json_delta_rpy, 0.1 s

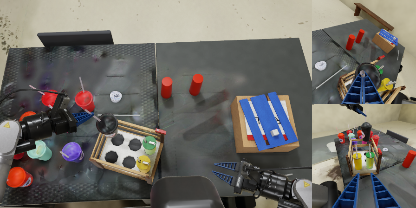R 218 -189 316, 37 87 -34, 92 -39 -1, 23. L 427 270 357, 40 -81 -43, -73 -56 38, 0. Camera 67 30 1308, 38 -1 -92, -3 -100 -1

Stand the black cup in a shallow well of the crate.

{"right": {"grip": 0.24}, "left": {"position": {"x": -0.5, "y": 0.3, "z": -15.7}}}
